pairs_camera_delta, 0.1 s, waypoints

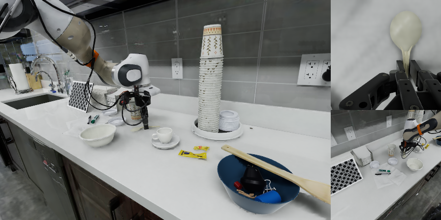R -98 81 851, 6 94 33, -16 -32 93, 15. Camera 361, -6 -94 -33

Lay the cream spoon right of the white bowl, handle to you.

position x=-5 y=-17 z=-16 rotation rx=+0.1 ry=+3.2 rz=+1.7 grip=-15
